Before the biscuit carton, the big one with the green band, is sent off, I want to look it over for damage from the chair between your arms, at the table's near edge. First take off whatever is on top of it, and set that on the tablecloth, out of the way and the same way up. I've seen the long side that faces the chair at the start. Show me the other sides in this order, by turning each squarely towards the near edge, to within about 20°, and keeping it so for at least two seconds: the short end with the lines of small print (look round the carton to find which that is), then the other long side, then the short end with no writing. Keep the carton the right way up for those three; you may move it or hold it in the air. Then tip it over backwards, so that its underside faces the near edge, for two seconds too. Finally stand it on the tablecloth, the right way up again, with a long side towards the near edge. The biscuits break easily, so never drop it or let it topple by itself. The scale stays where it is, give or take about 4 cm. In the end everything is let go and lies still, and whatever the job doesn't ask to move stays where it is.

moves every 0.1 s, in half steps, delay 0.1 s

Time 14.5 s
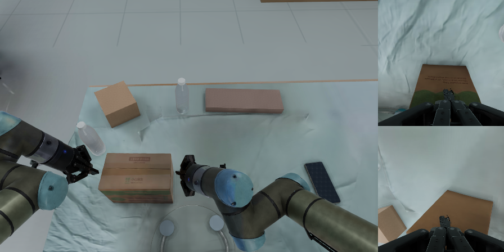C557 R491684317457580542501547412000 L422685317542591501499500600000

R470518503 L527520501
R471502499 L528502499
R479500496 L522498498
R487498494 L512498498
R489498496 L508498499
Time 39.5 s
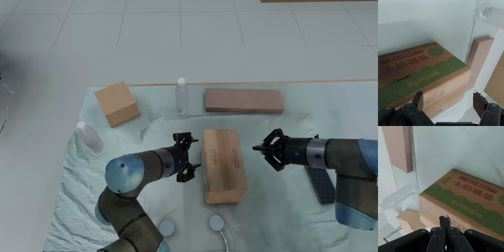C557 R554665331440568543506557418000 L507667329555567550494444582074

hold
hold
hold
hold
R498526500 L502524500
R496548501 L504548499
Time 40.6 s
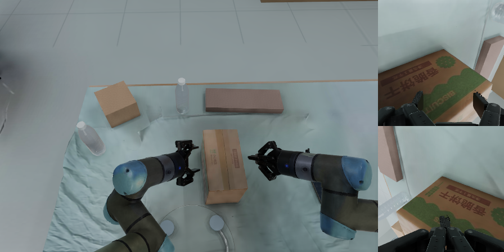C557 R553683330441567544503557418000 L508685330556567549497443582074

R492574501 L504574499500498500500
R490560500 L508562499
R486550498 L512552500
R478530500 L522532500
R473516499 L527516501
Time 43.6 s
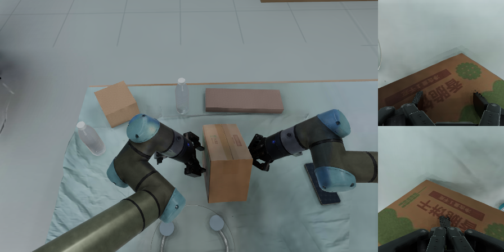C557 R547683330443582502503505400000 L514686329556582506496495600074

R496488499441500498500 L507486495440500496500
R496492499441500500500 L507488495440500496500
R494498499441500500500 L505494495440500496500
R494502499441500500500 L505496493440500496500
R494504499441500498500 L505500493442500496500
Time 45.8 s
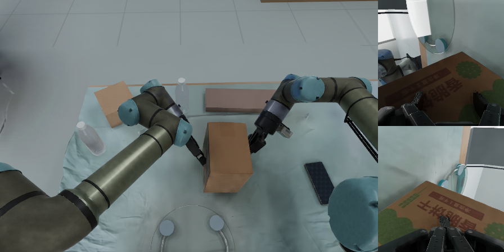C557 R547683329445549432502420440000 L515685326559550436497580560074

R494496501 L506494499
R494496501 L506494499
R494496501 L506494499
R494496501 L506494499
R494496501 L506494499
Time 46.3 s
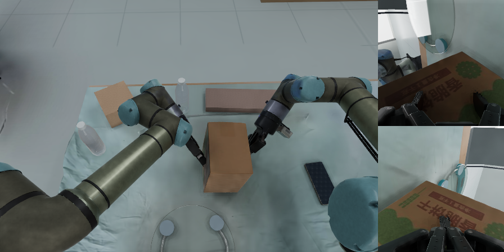C557 R547683329445549432502420440000 L515685326559550436497580560074

R494496501 L506494499
R494496501 L506494499
R494496501 L506494499
R494496501 L506494497
R494496501 L506494499
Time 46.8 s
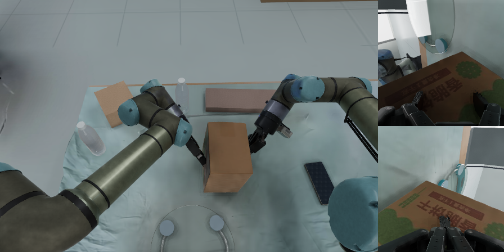C557 R547683329445549432502420440000 L515685326559550436497580560074

R494496501 L506494499
R494496501 L506492499
R494496501 L506494497
R494496501 L506494497
R494496501 L506494499
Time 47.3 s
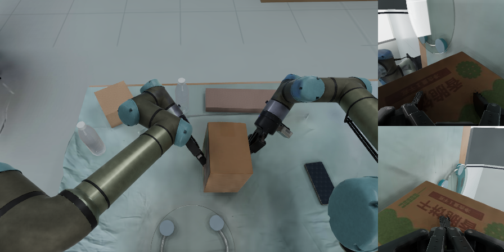C557 R547683329445549432502420440000 L515685326559550436497580560074

R494496501 L506492499
R494496501 L506492499
R494496501 L506494497
R494496501 L506494497
R494496501 L506494497
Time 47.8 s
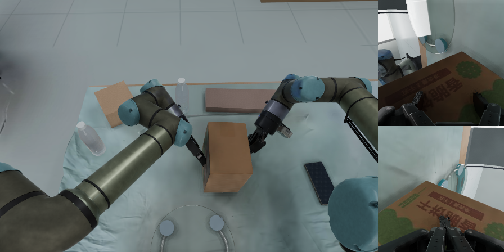C557 R547683329445549432502420440000 L515685326559550436497580560074

R494496501 L506492499
R494496501 L506492499
R494494499522504500500 L506490501522502498500
R494490499545506500500 L505488503546504498500
R493484497563508501500 L505484503562506497500
R494480499563508501500 L505484505563508499500
R495482495563510499500 L507484505562510497500
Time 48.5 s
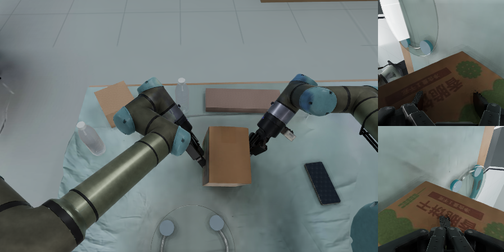C557 R547682329444566450500439421000 L514685327558565451499561579074

R495482493562510497500 L507486505562512495500
R492484489560516496500 L505486507561516491500
R492484487560520494500 L506488509559520490500
R488486480555528490500 L506490511556528486500
R488488476553530487500 L508492513552534485500
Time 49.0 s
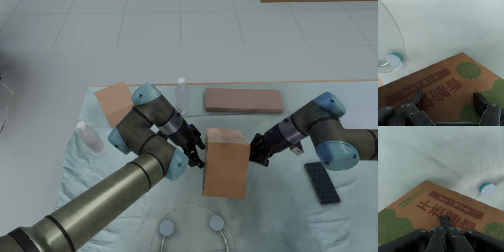C557 R546680326444583493487483402000 L514684330557580480511517598074

R483490473548536485500 L508492513548540483500
R483492471548538485500 L510492512546540482500
R478494469544542484500 L512492512543544480500
R478494469542544485500 L512492512541546481500
R474496470538548483500 L514496512535550482500
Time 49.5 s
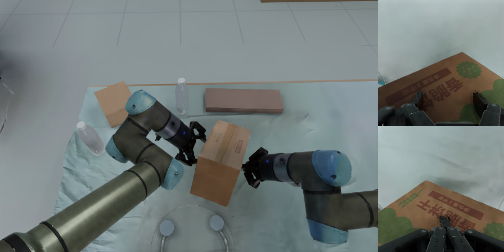C557 R544680320460583539459522411000 L515683334563577491540478589074

R472498470536550484500 L518496509533552482500
R469502471528554485500 L520500509525556481500
R466504469524556486500 L521502504521558482500
R463504472518558489500 L525506504513560483500
R459502475514560489500 L525508502510562486500
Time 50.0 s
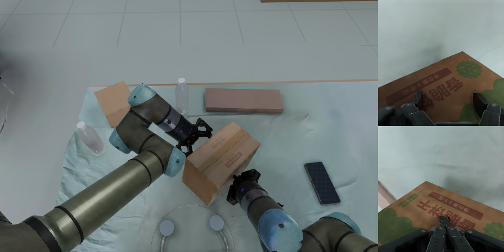C557 R538681312494575566433547442000 L518684337567572480567454558074

R458506479510560490500 L526510497506562489500
R456508481508562490500 L526512496504562489500
R455520486507562493500 L525522492504562489500
R455526488507562493500 L527532489504562489500
R468542493505544495500 L520546488503546493500
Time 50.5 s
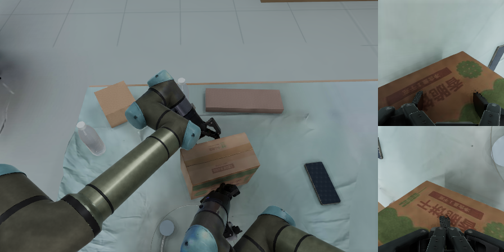C557 R528685307533569564419556481000 L522687338557568453581445518074

R480548500506526497500 L514556489501528496500
R494546503502510500500 L507554491498512500500
R495536507502506500500 L505544493498506500500
R499522506 L505532495
R499518506 L503526495
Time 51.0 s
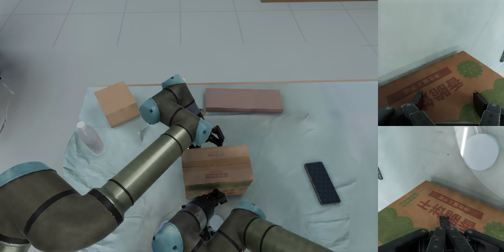C557 R524696305545568558418558496000 L524698337549567445582443503074

R499504506 L503514493
R501502506 L503508493
R501498506 L503504493
R501498506 L503502493
R501498506 L503502493
R501496506 L503502493
R501496506 L503502493
R501496506 L503502493
R501496506 L503502493
R501498506 L503502493
R501498506 L503502493
R501496506 L503502493
R501496506 L503502493
R504492487 L498496511
R509486470 L495490529
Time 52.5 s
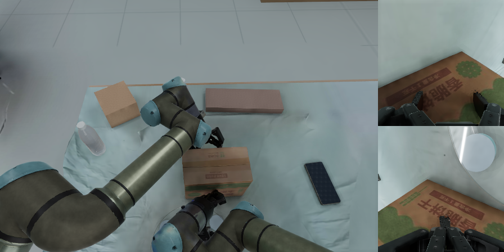C557 R524698305545568559418558496000 L524700337549567445582443503074

R529452467 L475458533
R545426478 L455430524
R561396491 L437400509
R568388494 L433384510
R574382495 L426378505
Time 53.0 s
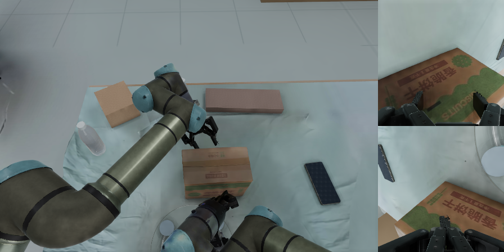C557 R533684300545567559418558497000 L516687342549567444582443503074

R576384495498498500500 L426380505500496500500
R585408508491480506518 L419402488497478507500
R591432519483462509518 L412426473493462516500
R590460527480450512533 L409452457487448520505
R582470526480450512520 L414462458487446520505
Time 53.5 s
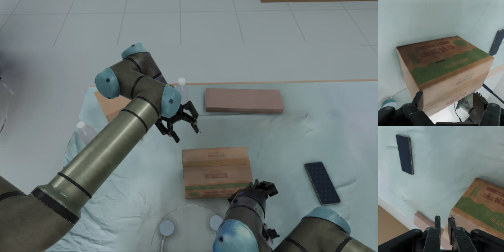C557 R551663302534573560418554480016 L498666340553568450584448518074

R578478527480450512532 L417472456487444520507
R578478529480450512519 L417470456487446520500
R578478527480450512532 L417472456487446520505
R578480527480450512519 L417472456487444520500
R573480524482454511528 L424474459489448520500
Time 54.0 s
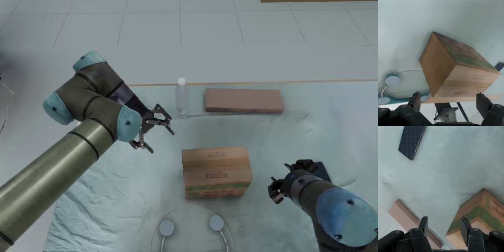C557 R569658308503584554430540441057 L479659330559573467574465557083

R567480523483456509516 L428474462489452518500
R556482519485464509521 L440478468491462516500
R548484518487468506510 L447482473492466514500
R528490511492484503508 L469490485495480507500
R513494506498492500500 L487496494498490502500
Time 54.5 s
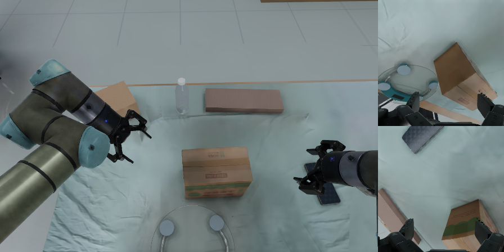C557 R582654312483590541449527418087 L465655322558579481555479581084

hold
hold
hold
hold
hold
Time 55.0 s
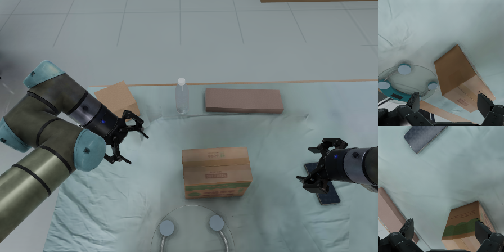C557 R583654312482590540450527417087 L464654322558579482553480582084

hold
hold
hold
hold
hold
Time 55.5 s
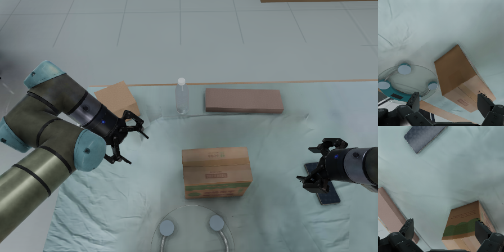C557 R583654312482590540450527418087 L464654322558579482553480582084

hold
hold
hold
hold
hold
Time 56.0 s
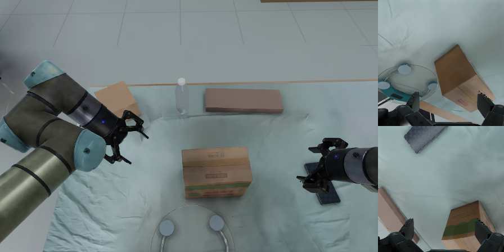C557 R583654312482590540450527418087 L464654322558579482553480582084

done
